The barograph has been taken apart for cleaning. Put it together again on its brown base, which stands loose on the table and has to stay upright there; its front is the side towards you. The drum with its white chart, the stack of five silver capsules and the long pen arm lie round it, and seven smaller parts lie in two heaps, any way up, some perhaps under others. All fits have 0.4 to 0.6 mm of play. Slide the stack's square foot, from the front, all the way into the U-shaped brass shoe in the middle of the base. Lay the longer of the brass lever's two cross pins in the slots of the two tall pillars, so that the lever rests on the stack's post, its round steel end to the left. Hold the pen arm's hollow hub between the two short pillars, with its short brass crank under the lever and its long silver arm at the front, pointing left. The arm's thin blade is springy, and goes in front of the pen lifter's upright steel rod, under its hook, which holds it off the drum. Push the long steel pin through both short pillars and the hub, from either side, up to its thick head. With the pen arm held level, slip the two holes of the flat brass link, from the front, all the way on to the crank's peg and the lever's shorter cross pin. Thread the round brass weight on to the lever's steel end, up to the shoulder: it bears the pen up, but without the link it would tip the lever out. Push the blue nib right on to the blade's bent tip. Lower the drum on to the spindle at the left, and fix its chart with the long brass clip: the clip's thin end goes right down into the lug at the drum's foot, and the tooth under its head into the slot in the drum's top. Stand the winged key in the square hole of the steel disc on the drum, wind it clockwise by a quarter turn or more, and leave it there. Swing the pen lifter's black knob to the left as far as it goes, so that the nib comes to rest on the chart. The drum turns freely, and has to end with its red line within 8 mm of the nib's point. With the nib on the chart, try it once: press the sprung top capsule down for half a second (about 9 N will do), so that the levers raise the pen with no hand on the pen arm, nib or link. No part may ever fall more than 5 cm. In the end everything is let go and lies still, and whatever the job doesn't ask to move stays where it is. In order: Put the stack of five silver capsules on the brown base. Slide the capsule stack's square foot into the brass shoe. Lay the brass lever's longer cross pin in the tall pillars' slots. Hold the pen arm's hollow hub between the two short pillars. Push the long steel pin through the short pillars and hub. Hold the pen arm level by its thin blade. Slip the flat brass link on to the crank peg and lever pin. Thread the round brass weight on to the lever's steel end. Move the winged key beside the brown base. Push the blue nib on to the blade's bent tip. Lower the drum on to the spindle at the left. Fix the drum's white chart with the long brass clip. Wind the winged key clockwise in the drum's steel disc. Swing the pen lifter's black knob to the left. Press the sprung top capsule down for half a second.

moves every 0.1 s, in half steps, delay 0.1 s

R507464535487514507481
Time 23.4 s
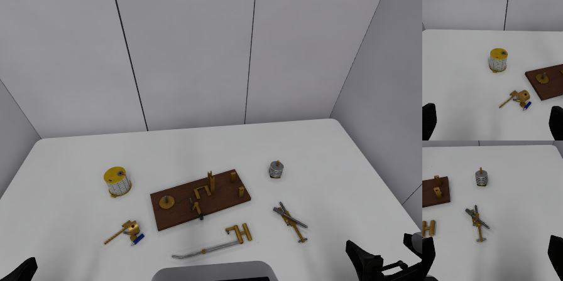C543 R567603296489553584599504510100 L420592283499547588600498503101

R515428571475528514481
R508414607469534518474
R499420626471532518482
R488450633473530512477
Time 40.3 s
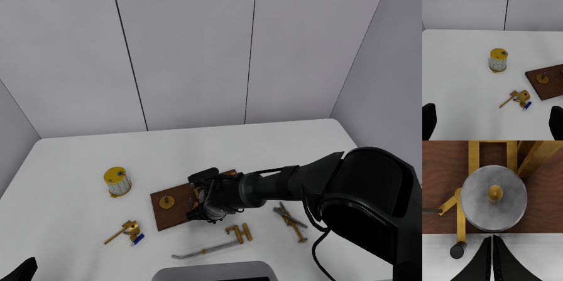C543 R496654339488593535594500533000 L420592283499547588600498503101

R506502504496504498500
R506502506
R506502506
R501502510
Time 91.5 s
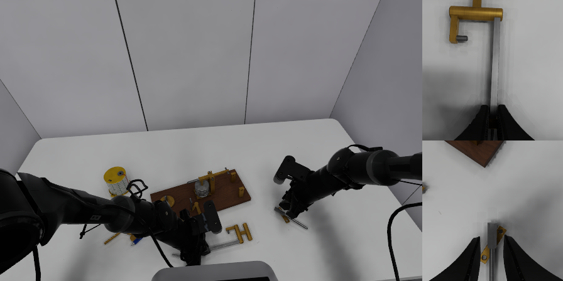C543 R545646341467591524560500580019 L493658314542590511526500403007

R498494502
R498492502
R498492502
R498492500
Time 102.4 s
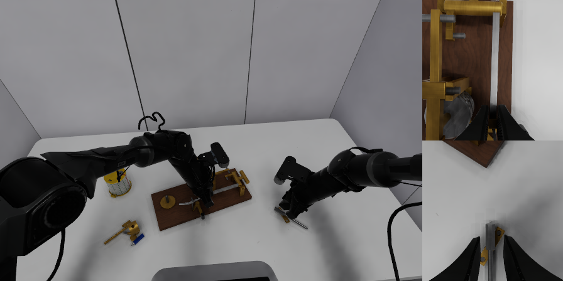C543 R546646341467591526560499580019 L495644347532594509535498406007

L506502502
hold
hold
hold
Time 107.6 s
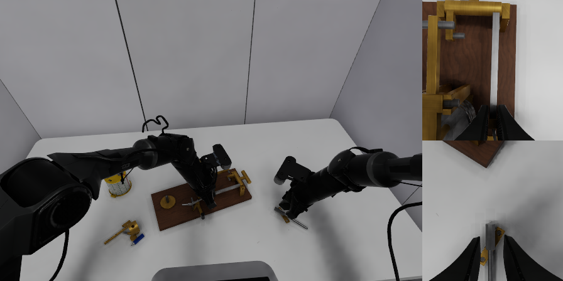C543 R546646341467591526560499580019 L497646347532594511535499406007

L496510502
L496506500
L496506500
L496506500
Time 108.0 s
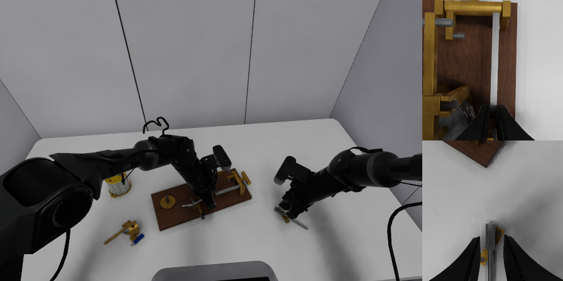C543 R546646341467591526560499580019 L497647348532594511535499406007

L496504502
hold
hold
hold
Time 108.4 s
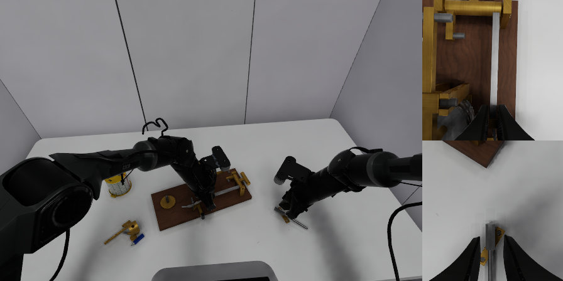C543 R546646341467591526560499580019 L496648347533594511536499407007

hold
R474500498479492488500
R450502496459484479500
R462506495453488460500
R491514489454496446500
R518512499468506439500
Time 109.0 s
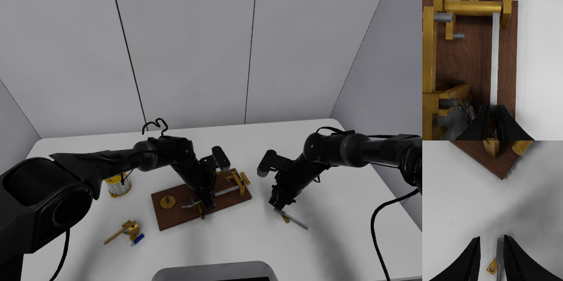C543 R539645342477597507555507584019 L496648347533594511536499407007

R533506509479512436500
R529506508489510457500
R520508505495508480500
R510510499498502494500
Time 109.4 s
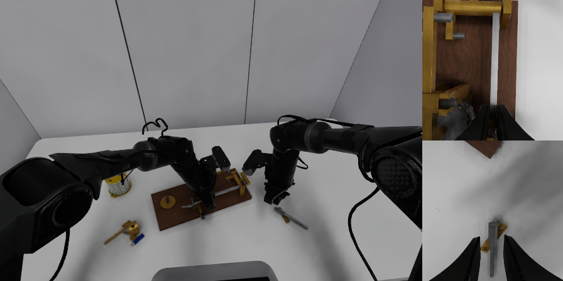C543 R541645344505600496559500581019 L496648347533594511536499407007

R504508498
R504508498
R504508498
R504508498
R504508498
R504506498
R504504498
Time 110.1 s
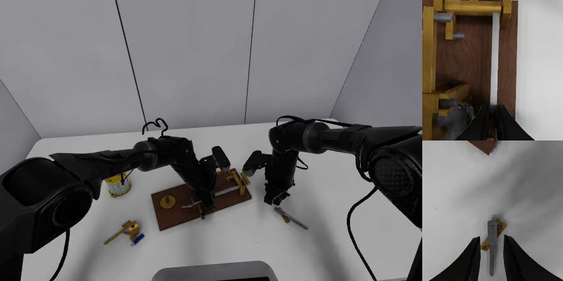C543 R542646343507600495559500581019 L496648347533594511535499407007

hold
hold
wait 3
R504520502500502500511
R506534502502502500511
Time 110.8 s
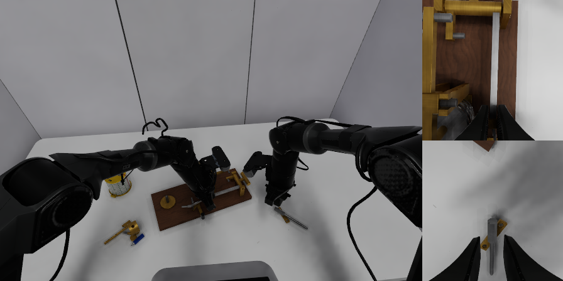C543 R542646343507600495559500581022 L496648347533594511535499407007

R508542503502504500505
R504530504
R502524504
R500520504
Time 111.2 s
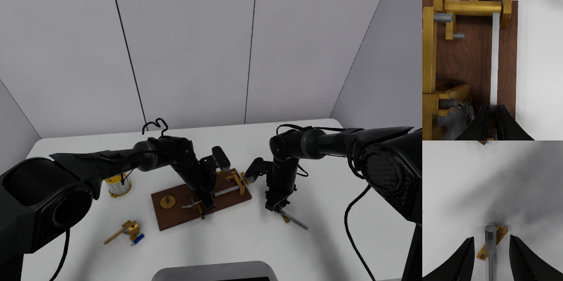C543 R543652343507600495560500580029 L496648347533594511535499407007

R500520502
R498516502
R498516504
R498516504
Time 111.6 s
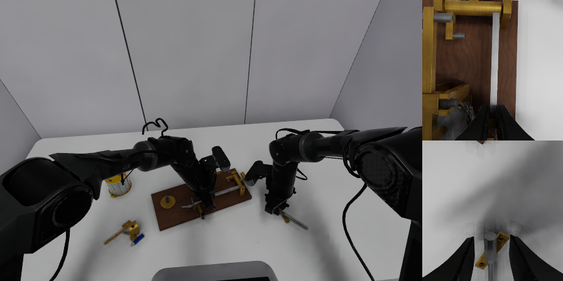C543 R544655343507600495560500580029 L496648347533594511535499407007

R498516504
R498508502
R496502500500498500500
R496498500
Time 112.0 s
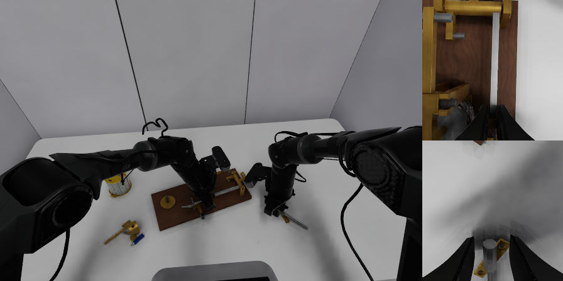C543 R544657343507600495560500580029 L496648347533594511535499407007

R496498500
R496498502500500500471
R496498502502500500470
R496498502502498500486
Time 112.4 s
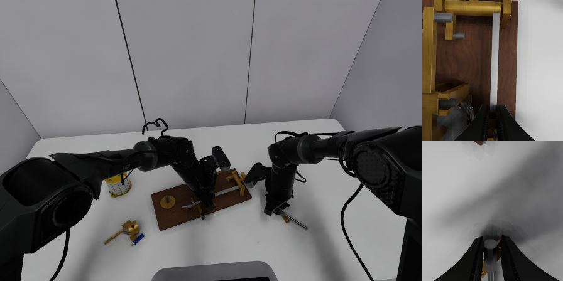C543 R544658343507600495560500580013 L496648347533594511535499407007

R496498502502498500490
R498498502500500500490
R498498500500500500490
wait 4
R496464502500506502490
R492428499500512504490
R488438493501536508490
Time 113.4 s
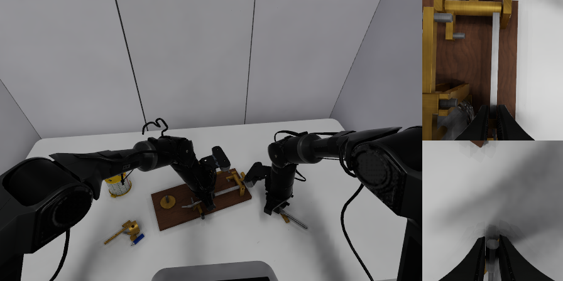C543 R543655343507600496561499579010 L496648347533594511535499407007

R487468485503558510490
R490494479499574510490
R492504477497580508491
R491504481497580508490
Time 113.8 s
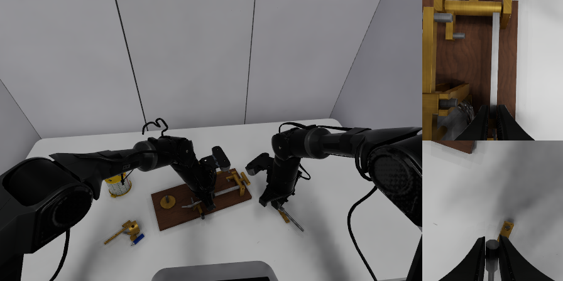C543 R542650341503600495582500558010 L496648347533594511535499407007

R491504483499582508491
R491502483499582510491
R493502483497582510491
R493502483495582508491
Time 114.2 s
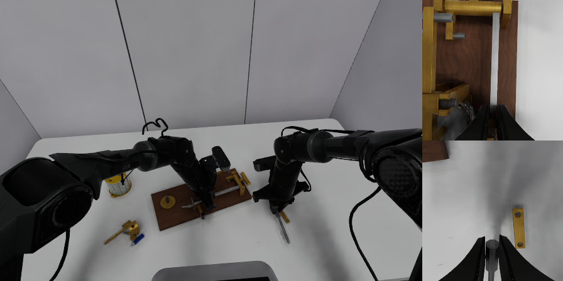C543 R540651338498600494599503517010 L496648347533594511535499407007

R495502484495582508491
R495502484495582508491
R495504484493582508491
R495502486493582508491
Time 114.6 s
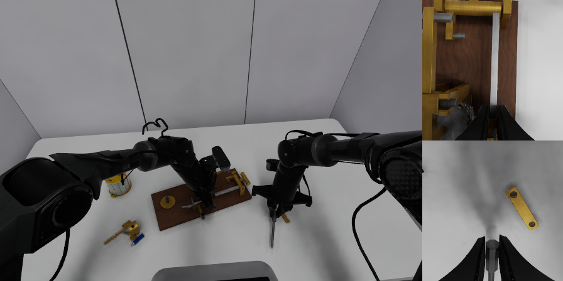C543 R539651336494600494596504473010 L496648347533594511535499407007

R497502486491582507490
R497502486491582507491
R497502484491582507491
R497502484490582505491
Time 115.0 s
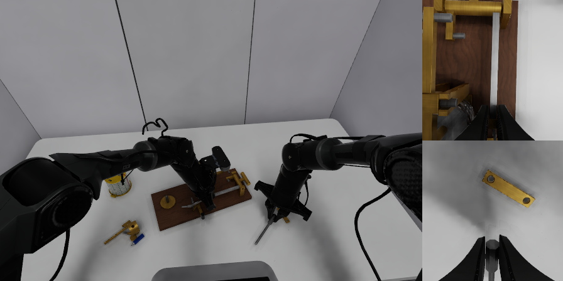C543 R538652333489599493575504433010 L496648347533594511535499407007

R497502486490580505491
R499518486490568505491
R501534486490556503491
R503536490492532501491
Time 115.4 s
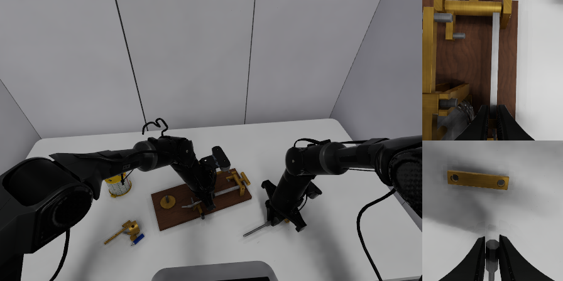C543 R538653331485599494542501409010 L496648347533594511535499407007

R502534494496514500491
R504522496498506500491
R506512496
R504508494
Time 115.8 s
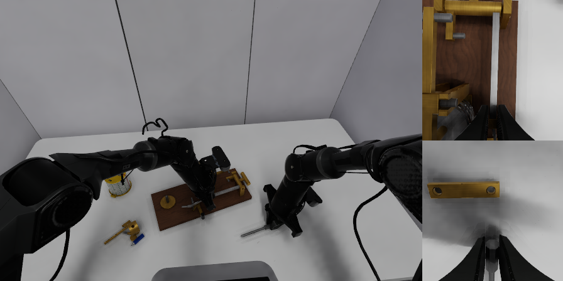C543 R538657331485599494534500406010 L496648347533594511535499407007

R504506494
R504506494
R504506494
R504506494
R502504494
R500502496
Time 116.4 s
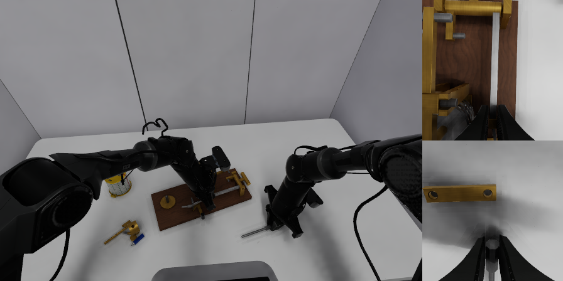C543 R538658330485599494533499405010 L496648347533594511535499407007

R500502498
hold
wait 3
R500500500500500500514
R500500500500500500514
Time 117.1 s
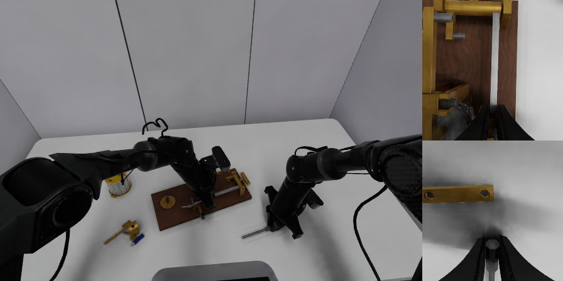C543 R539658330484599493532499405012 L496648347533594511535499407007

R500500500500500500510
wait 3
R504476504
R508452507500500498500
R506428504498500504505
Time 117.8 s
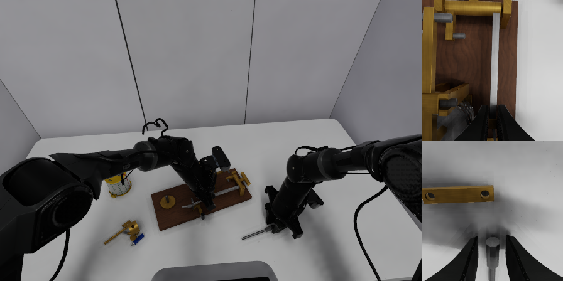C543 R539658330484599494532499405023 L496648347533594511535499407007

R506416500493500512505
R502442498486500533508
R498472498480502553506
R494490500487500541500
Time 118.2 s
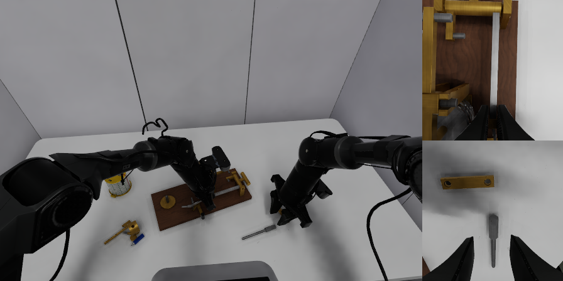C543 R540647331474596490531498405032 L496648347533594511535499407007

R492498499494500524500
R494498498497498508500
R496498496
R496498496
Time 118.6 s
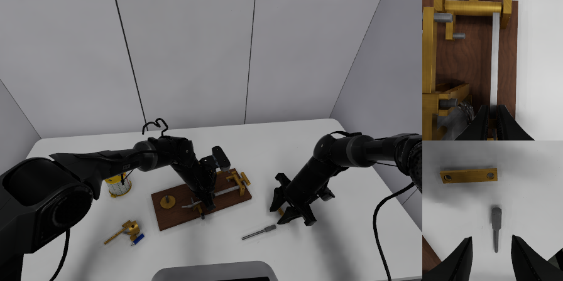C543 R540647332461591487530499405033 L496648347533594511535499407007

R496498496
R496496496
R496496496
R496496498
